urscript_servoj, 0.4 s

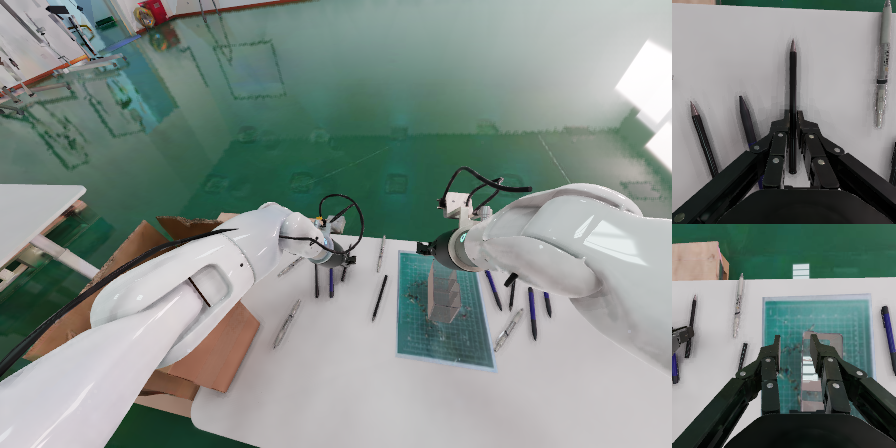R joints 97 -78 -71 78 -137 -79 146, 599 -54 169, 53 12 -84, 8 -99 -9, 31. L joints -88 77 66 -31 122 50 -110, 617 186 18, 41 -8 -91, 4 -99 10, 8. Camera 215 21 707, 61 26 -75, 25 -96 -12
servoj([1.6867, -1.3664, -1.2322, 1.3639, -2.3832, -1.3743, 2.5490]) # right
rq_move(170) # right
servoj([-1.5330, 1.3482, 1.1453, -0.5387, 2.1285, 0.8793, -1.9172]) # left
rq_move(234) # left

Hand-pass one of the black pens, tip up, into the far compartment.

servoj([1.7399, -1.2723, -1.2037, 1.2758, -2.1282, -1.2492, 2.3728]) # right
rq_move(168) # right
servoj([-1.5416, 1.2199, 1.1259, -0.7463, 2.0736, 0.9405, -1.9134]) # left
rq_move(255) # left
